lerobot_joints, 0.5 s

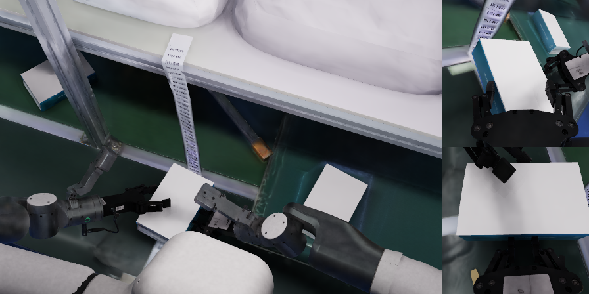R joints 71 33 -101 -115 65 29 -2, 285 126 73, 8 75 -65, 100 -9 1, 23. L joints -35 104 92 -124 -96 -17 -29, 287 234 103, 63 -68 -38, -41 -70 59, 70. Camera -62 -63 1279, 40 16 -90, 38 -93 0
{"right_j1.pos": 70.6, "right_j2.pos": 33.1, "right_j3.pos": -101.2, "right_j4.pos": -114.7, "right_j5.pos": 65.4, "right_j6.pos": 28.6, "right_j7.pos": -1.6, "right_grip.pos": 33, "left_j1.pos": -34.5, "left_j2.pos": 104.0, "left_j3.pos": 91.7, "left_j4.pos": -124.0, "left_j5.pos": -95.7, "left_j6.pos": -16.8, "left_j7.pos": -28.5, "left_grip.pos": 100}

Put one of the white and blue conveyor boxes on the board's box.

{"right_j1.pos": 72.1, "right_j2.pos": 38.6, "right_j3.pos": -101.6, "right_j4.pos": -117.5, "right_j5.pos": 64.0, "right_j6.pos": 27.1, "right_j7.pos": 1.3, "right_grip.pos": 34, "left_j1.pos": -35.0, "left_j2.pos": 101.4, "left_j3.pos": 90.8, "left_j4.pos": -126.2, "left_j5.pos": -94.9, "left_j6.pos": -15.4, "left_j7.pos": -26.7, "left_grip.pos": 100}
